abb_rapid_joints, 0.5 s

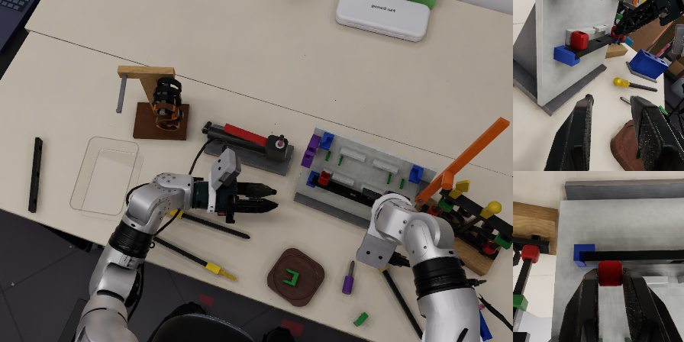R joints -103 -58 94 22 -31 -47 46, 377 -169 111, 41 -2 -91, 6 100 1, 18. L joints -35 26 -2 3 -39 52 -51, 326 26 110, 32 -93 -17, -79 -36 50, 29. Camera 75 -34 922, 34 12 -93, 32 -95 0
T_ROB_R: MoveAbsJ [-103.1,-58.1,94.0,21.9,-31.1,-47.2,45.5], vmax, fine, tool0;
T_ROB_R: g_MoveTo 17.7;
T_ROB_L: MoveAbsJ [-35.3,26.1,-1.8,3.5,-38.8,52.3,-51.3], vmax, fine, tool0;
T_ROB_L: g_MoveTo 29.1;

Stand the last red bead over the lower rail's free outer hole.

T_ROB_R: MoveAbsJ [-102.2,-54.9,94.5,27.3,-33.9,-48.5,42.4], vmax, fine, tool0;
T_ROB_R: g_MoveTo 4.2;
